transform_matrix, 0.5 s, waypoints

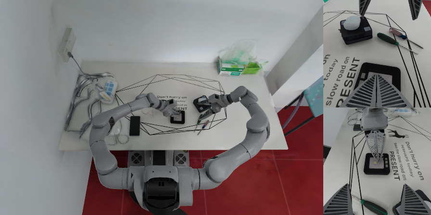R 524 -280 119, 2 65 -76, 100 -4 0, 118. L 535 -138 46, 9 -64 -77, -99 -12 -1, 0. Camera -146 19 1355, 49 -2 -87, 0 -100 3
right matrix: 0.031 0.999 0.023 0.524 0.760 -0.039 0.649 -0.280 0.650 -0.003 -0.760 0.119; gripper: 0.118
left matrix: 0.083 -0.993 0.088 0.535 -0.761 -0.120 -0.637 -0.138 0.643 -0.014 -0.766 0.046; gripper: 0.000

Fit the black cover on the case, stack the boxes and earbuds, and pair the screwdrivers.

right matrix: 0.033 0.999 0.034 0.525 0.762 -0.047 0.646 -0.279 0.647 0.004 -0.762 0.121; gripper: 0.120
left matrix: 0.082 -0.994 0.074 0.532 -0.759 -0.111 -0.641 -0.138 0.646 -0.003 -0.764 0.043
